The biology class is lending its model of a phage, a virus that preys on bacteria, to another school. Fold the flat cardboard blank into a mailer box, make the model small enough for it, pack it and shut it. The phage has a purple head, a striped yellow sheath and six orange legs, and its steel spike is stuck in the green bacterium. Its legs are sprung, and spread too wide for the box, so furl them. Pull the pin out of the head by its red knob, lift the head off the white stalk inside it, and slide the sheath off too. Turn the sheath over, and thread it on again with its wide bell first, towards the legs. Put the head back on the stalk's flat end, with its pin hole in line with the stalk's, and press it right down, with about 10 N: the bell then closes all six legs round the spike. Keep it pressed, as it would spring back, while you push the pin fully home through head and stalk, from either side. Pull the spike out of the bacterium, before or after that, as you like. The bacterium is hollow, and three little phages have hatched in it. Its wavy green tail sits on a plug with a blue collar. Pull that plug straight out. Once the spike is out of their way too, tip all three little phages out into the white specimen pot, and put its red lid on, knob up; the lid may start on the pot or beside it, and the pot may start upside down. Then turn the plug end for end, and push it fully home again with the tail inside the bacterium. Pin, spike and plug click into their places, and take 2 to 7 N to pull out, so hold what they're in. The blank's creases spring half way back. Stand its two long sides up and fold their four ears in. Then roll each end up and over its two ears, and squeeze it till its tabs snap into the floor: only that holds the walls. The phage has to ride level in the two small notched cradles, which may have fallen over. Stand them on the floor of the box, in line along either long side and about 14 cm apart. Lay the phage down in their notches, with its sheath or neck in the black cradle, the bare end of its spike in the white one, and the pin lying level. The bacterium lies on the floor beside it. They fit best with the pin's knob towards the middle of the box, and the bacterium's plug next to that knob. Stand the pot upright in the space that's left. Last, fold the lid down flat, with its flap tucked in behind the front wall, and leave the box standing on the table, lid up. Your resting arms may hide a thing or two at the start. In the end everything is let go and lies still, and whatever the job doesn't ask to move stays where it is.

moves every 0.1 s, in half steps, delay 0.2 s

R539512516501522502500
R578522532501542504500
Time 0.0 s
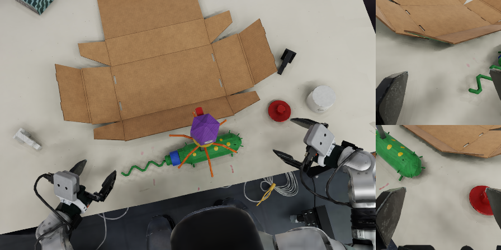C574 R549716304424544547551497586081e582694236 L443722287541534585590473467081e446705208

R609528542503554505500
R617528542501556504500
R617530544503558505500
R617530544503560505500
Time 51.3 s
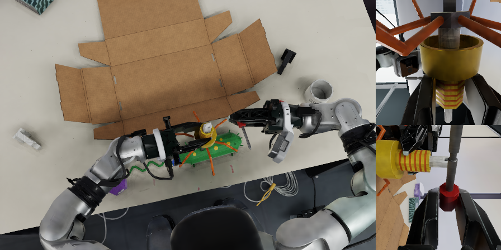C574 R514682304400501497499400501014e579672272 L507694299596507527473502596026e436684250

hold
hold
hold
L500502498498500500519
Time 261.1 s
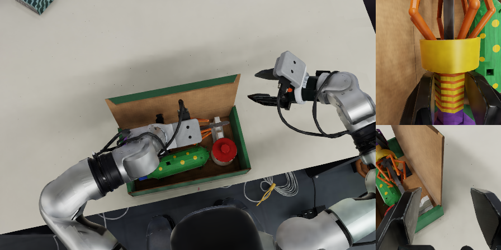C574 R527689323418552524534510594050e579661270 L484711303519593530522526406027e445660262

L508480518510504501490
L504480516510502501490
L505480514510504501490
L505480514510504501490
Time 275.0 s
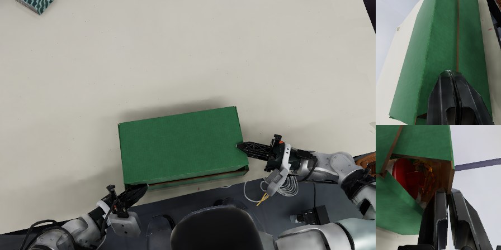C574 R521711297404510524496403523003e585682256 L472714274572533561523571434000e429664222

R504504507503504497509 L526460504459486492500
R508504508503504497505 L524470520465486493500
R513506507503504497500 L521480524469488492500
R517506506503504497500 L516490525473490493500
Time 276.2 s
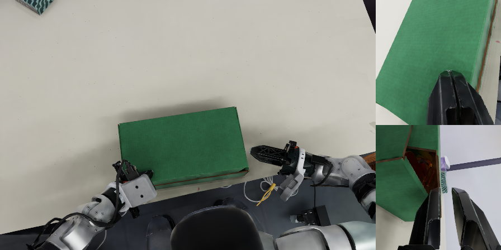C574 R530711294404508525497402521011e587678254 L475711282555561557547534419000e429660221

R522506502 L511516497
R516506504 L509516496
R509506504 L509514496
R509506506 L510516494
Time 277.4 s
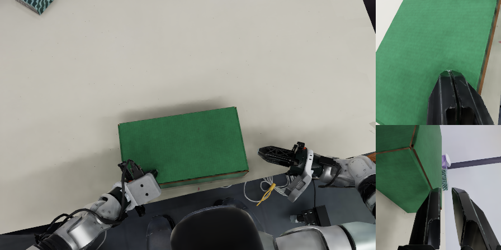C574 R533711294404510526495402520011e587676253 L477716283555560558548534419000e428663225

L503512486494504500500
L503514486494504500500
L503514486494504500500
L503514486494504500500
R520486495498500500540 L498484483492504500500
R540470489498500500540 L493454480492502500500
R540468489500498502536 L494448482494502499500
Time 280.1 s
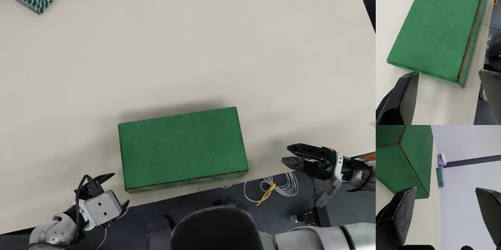C574 R545702291404509526496402520060e588665253 L460703272555562556548532418059e437652206

L504500499
hold
hold
hold
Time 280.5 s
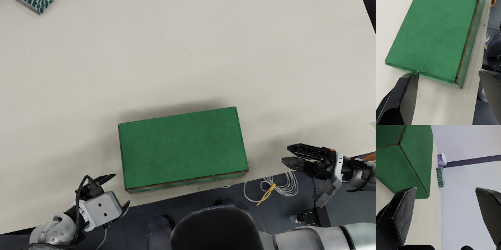C574 R545702291404509526496402520060e588665253 L460703272556562556547531418059e437652206

hold
hold
hold
hold
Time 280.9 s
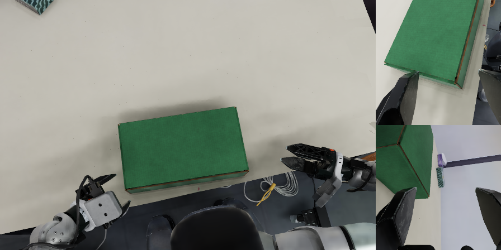C574 R545702291404509526496402520060e588665253 L460703272556562555547531418059e437652206

hold
hold
hold
hold
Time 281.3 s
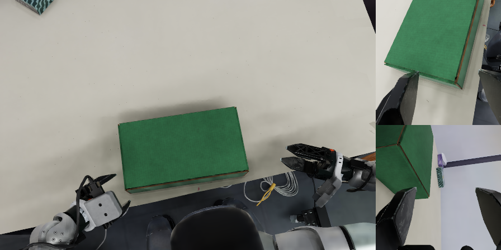C574 R545702291404509526496402520060e588665253 L460703272556562555547531417059e437652206

hold
hold
hold
hold
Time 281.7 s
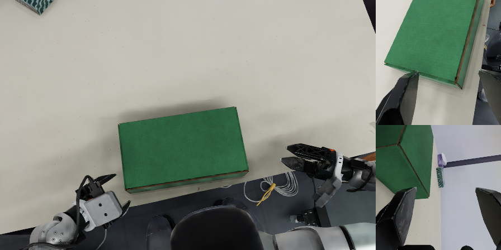C574 R545702291404509526496402520060e588665253 L460703272556562555547531417059e437652206

done
